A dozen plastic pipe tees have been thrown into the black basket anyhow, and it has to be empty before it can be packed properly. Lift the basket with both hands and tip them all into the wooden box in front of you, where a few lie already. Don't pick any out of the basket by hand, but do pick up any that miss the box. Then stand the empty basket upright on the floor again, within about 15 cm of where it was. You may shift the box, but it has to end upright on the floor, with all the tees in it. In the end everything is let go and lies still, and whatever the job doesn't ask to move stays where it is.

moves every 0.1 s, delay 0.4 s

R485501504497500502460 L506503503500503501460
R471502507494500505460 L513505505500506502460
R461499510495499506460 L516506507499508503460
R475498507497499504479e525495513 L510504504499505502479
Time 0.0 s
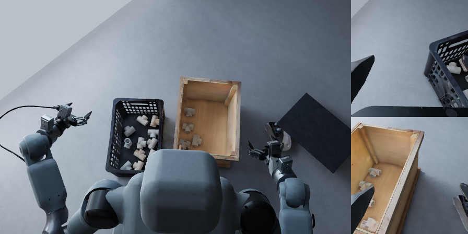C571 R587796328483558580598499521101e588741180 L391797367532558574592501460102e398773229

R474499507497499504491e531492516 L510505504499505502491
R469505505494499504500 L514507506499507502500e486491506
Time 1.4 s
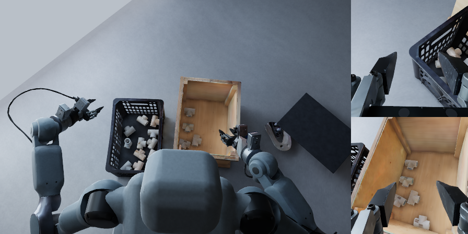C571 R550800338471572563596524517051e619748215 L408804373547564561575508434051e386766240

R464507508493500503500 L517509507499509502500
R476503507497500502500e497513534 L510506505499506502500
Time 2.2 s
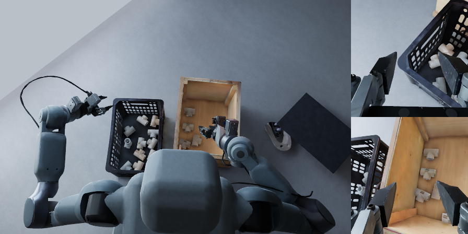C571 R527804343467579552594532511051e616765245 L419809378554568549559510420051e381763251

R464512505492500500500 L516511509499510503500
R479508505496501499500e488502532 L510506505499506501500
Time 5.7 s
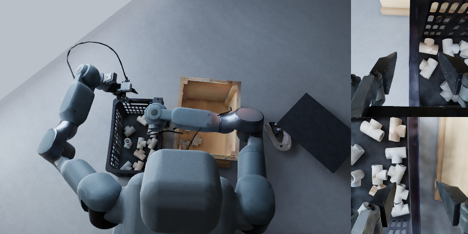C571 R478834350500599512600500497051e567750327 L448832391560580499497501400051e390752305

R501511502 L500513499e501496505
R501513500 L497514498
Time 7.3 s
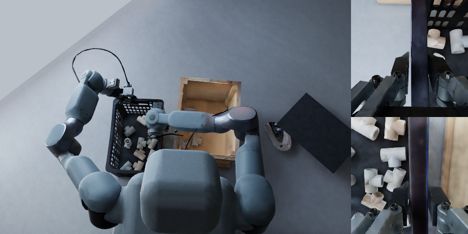C571 R477849350500599512600500497017e563749328 L447847391559580499496501400016e394753309

hold
hold
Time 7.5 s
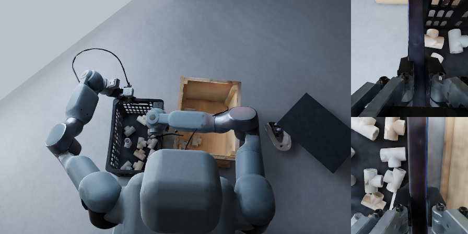C571 R477849350500599512600500497014e563749328 L447847391559580498496501400011e394753310

hold
hold
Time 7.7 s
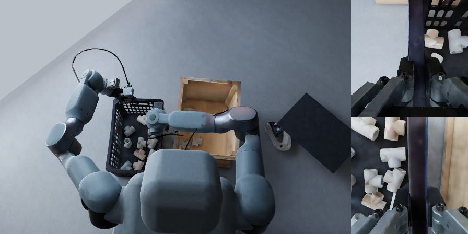C571 R477849350500599512600500496014e563749328 L447847391560580498496501400011e395753310

R500489500 L499488502
R500477501 L499475502
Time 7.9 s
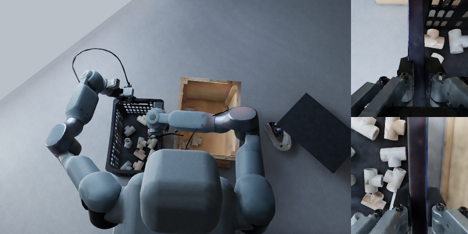C571 R477849350500599512600500496014e563749328 L448847391560580498496501400011e394753310

R498462507502499501490 L496460506501498501490
R496455511503498502490 L494451509502498502490
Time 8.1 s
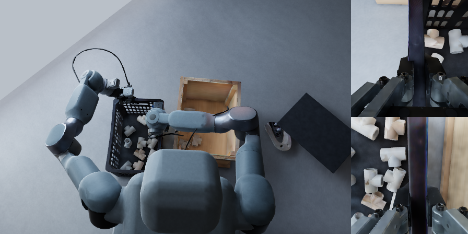C571 R477849350500599512600500496014e563749328 L448847391560580498496501400011e394753309

R496453516504498503490 L494445513504498502490
R496452520505497503490 L493442517505498503490
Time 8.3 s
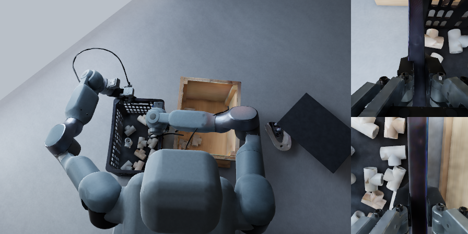C571 R478847350501599511600500496014e564748329 L448845391560580498496501400011e393752309

R495454525506497504490 L493442520505497503490
R494456528506497505490 L493443523506497504490
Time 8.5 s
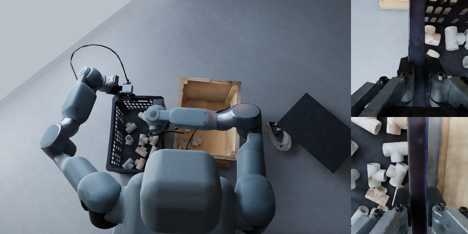C571 R478840351500599512600500497014e565744330 L447837392559581500497502400011e390749308

R494459530507496505490 L493444524507496504490
R495460533507496505490e511474506 L492444526508496504490
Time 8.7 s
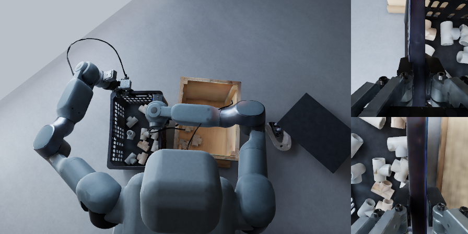C571 R478833353499599514600501499015e567741331 L446829394558582502498503400011e387746307

R495462536508496506490e512475505 L493445528509496505490e493476505
R496463539509496506490 L494444529509495505490e495475507
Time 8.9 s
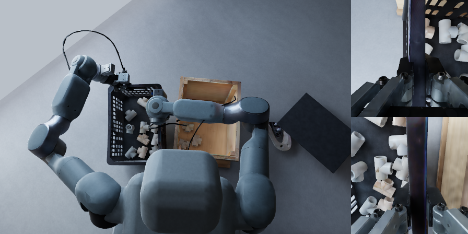C571 R477822359496598518600504502015e570736333 L445815399555583507501508400011e384741307

R497465540510496507490 L496446529509495506490
R497466541510496507490 L497447529510495506490
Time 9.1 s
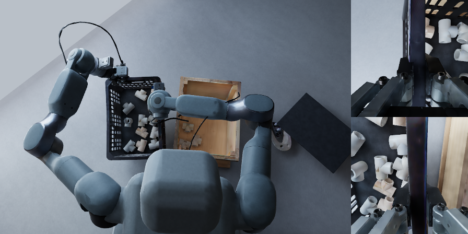C571 R477814365492597523600507505015e572732334 L444805404552584513504513401011e383738307

R500466543510496506490 L500446531511496505490
R500466545511496507490 L501446532511496506490
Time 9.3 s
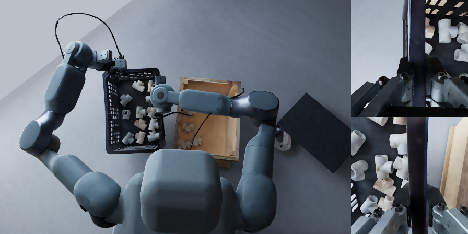C571 R476807373488595528599510509015e574727335 L443794409548585520506519402011e382733308

R502471541510497506490 L504453528510496505490
R504476534509498505490 L506461523509497504490
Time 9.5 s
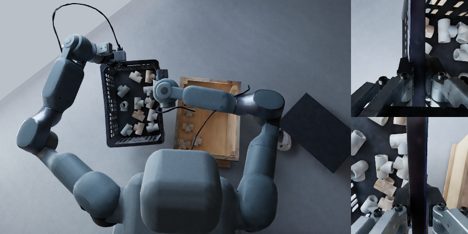C571 R476801381482592534598514513015e577724334 L442784415544586527509526404011e381729310

R504479531508498504490e510500496 L506466520509498503490
R502485520505499503490e506500498 L505475513506499502490
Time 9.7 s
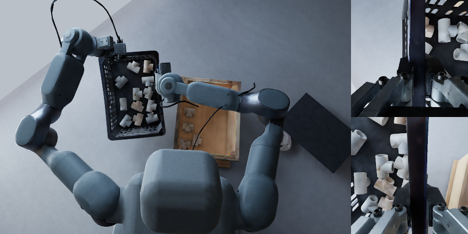C571 R477795389477589540597517518015e580722334 L442774421539585534510533406011e382726312

R503486520505500504490 L506476513506499502490e502488505
R506483528508499504490 L510471517508498502490e503487507
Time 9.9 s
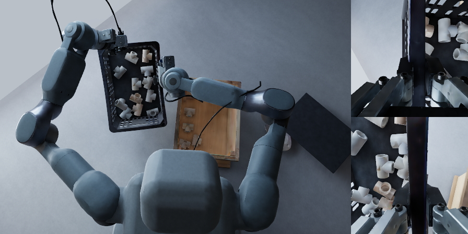C571 R478790397473585545596519522015e583720333 L443766426535584541511540409011e383724315

R509479534510499504490 L513465521510498503490
R505485522506500503490 L509475513506499502490
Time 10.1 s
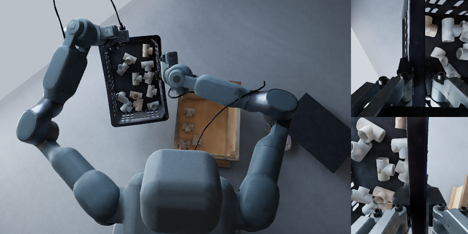C571 R479787402471582549595519524015e585720332 L444761430533582546512545411011e384722316

R507486521506501502490 L511477512507500502490
R510483527509500503490 L515472515509500502490
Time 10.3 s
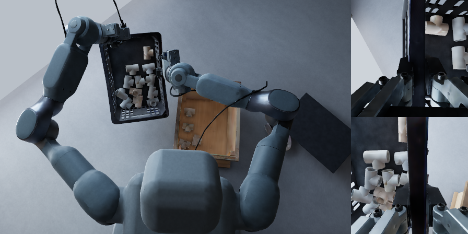C571 R480785406469579552594520526015e587720332 L445757432531581550512549413011e385721317

R515480533511500503490 L520466518511500502490
R510486522507501502490 L514476511507500501490
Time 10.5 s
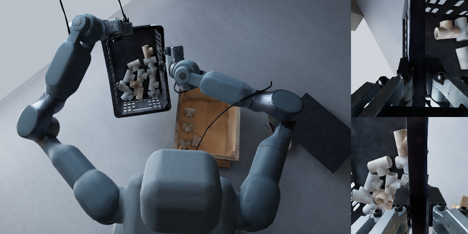C571 R482781412467575557594520528015e589719331 L448752436529578555512554417011e386719319

R512487520507501502490 L516478509508501500490
R516484526510501502490 L520475512510501500490
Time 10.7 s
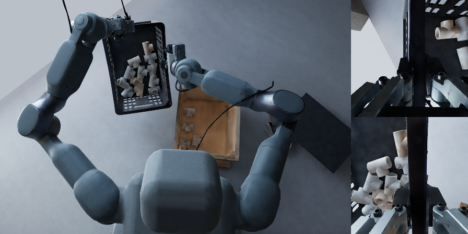C571 R483779416466572560594520529015e590719330 L449748439528576559511558419011e387718320

R521482530512502502490 L526471514512502500490
R513488520507501501490 L518480508507502500490
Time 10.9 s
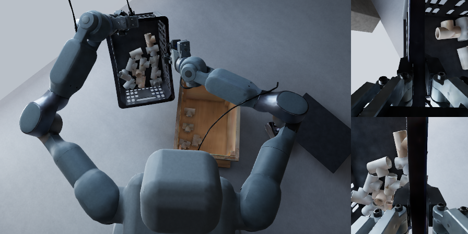C571 R487776421465568565593519530015e592718329 L453743442526572564511563423011e389718321

R515488517507501500490 L519482505507502499490
R521484522511502500490e510506493 L523478506511502499490
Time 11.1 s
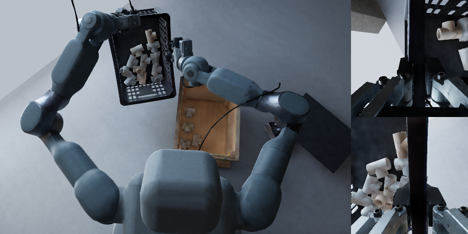C571 R489774425464564568593518532015e594718329 L455740444526569568510568427011e389718322

R528481525513503499490e512508491 L530474507513503499490e509514505
R517488515508502500490 L520482503508502499490e507512504
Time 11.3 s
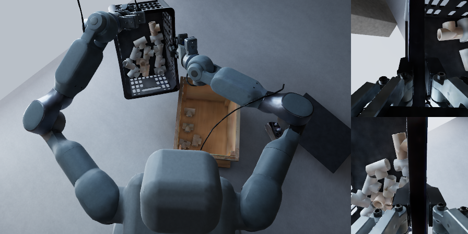C571 R493771430465559573593517532015e596718327 L460736447527564572509573432011e391718323

R519487513508502499490 L520484501508502497490
R524483515511502498490 L523482501511503496490
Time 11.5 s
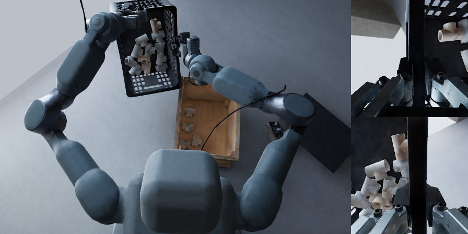C571 R496769433465555576593514533015e597719326 L463733448527560575509576436011e392719324

R527483516511503497490 L527481500511504496490
R518488511507502498490 L518486498507503497490
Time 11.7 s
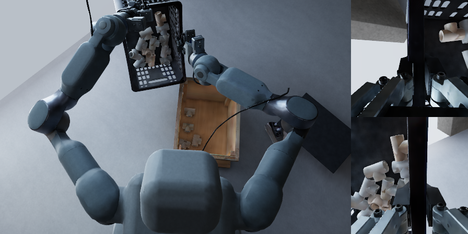C571 R501766437467549581594511532015e600720325 L468730450529553579509581442011e393722324

R516488507506502498490 L515487496506502497490
R517486506507502497490 L515487495506502497490
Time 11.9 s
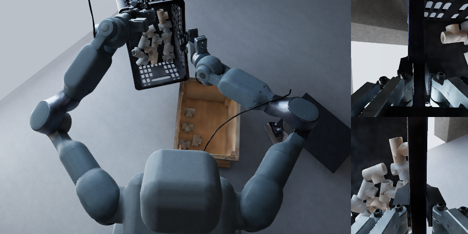C571 R505764439468545584595508532014e601720324 L471727450531548582510584447011e394724324

R516487505507502497490 L514488495506502496490
R513488505505501497490e505503495 L512489496505502497490e504514499
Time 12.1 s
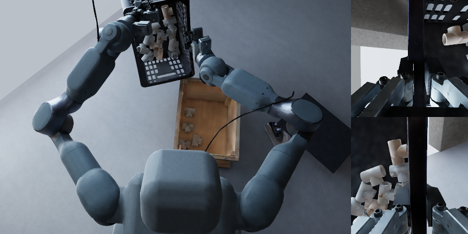C571 R510762441471540587595504530014e603720322 L475725450533542584511587452011e394727324

R510490504504501498490e504504496 L510490497504502498490e505512499
R508490504504501499490 L509490497503502498490
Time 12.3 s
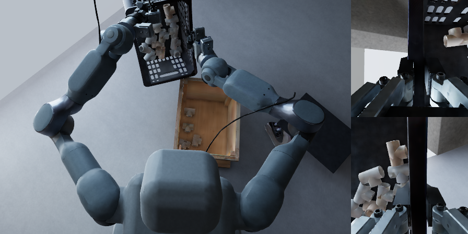C571 R512761442472538588595501530014e605719321 L477724450535538586513589455010e394728324

R507491503504501499490 L507490497503501498490
R508491504504501499490 L508490497503501498490
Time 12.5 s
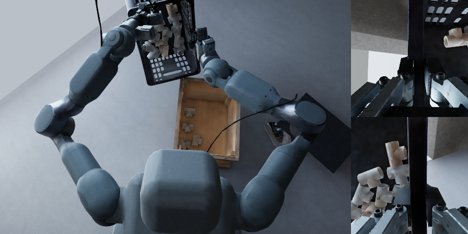C571 R515759442474535590596497529014e606719320 L479724449536535587514590458010e395731323

R507491504503501499490 L508490497503501498490
R507491503503501499490 L507490497504501498490
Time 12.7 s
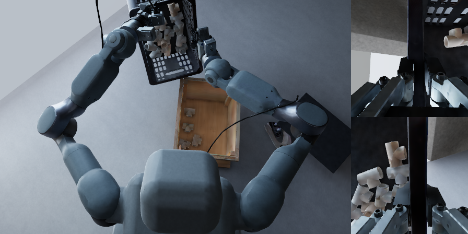C571 R517759443475534591596496528014e607720319 L480723449537533587515590459011e396733323

R506491503503501499490 L506490497503501498490
R503492503 L504491498
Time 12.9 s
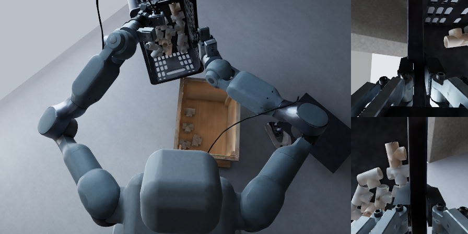C571 R518758443475533591596494528014e607720319 L481723449538531587516590461011e396734323

R501492503 L503491498
R501492503 L503490498
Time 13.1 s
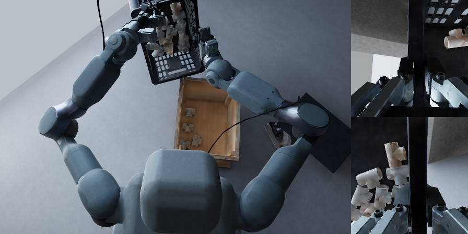C571 R519757443476532592596493528014e608720319 L482723448538530588517591462010e396735323

R501492504 L503490498
R501493503 L503492499
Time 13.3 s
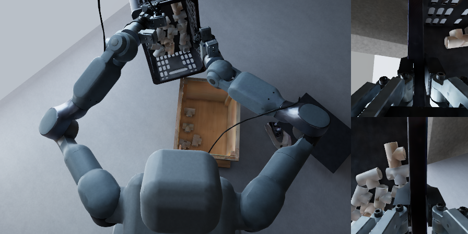C571 R520757443476532592596492527014e608720318 L483723448538529588517591462010e396735322

R501495502 L502494499
R501497502 L502496499
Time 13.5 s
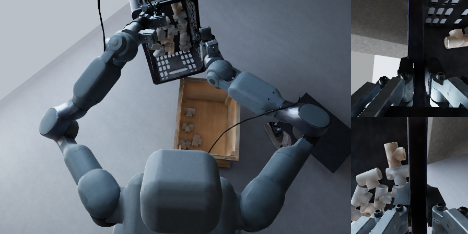C571 R520757443477532592596492527014e608720318 L483722448539529588518591462010e396735322

R501498502 L501497500
R500499501
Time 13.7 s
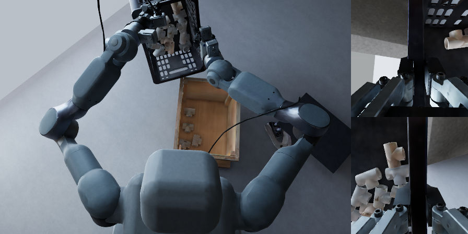C571 R520756443477531592596492527014e608720318 L483721448539528588518591463010e396735322

hold
hold
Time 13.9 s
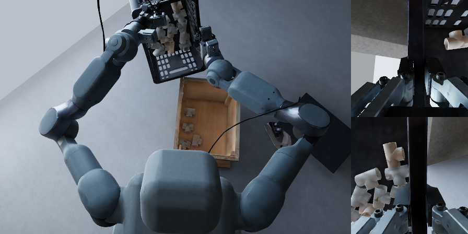C571 R520756443477530592596492527014e608720318 L483721448539528588518591463010e396735322

hold
R512492497504500496490 L508497494504501496490
